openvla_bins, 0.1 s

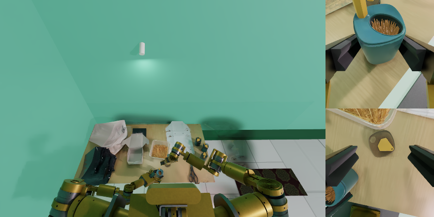R 50 485 1285, -6 46 89, 97 -17 16, 77. L -28 571 1255, 52 14 84, 68 54 -50, 58. Camera 1333, 0 -69 -72

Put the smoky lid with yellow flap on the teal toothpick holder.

127 130 131 128 128 128 214 128 128 128 128 128 128 46
